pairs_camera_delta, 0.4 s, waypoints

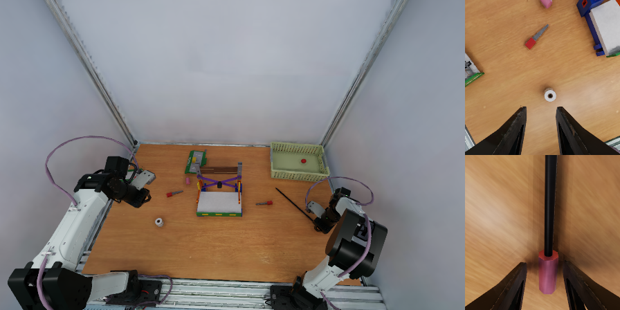R 394 325 874, -3 62 79, 77 -49 42, 36. L -344 167 760, 16 36 92, 89 35 -29, 30. Camera 895, 0 -63 -77

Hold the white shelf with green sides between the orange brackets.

R: position x=-2 y=-28 z=-33 rotation rx=-0.3 ry=+1.7 rz=+1.7 grip=+1 | L: position x=+0 y=+0 z=+0 grip=+1
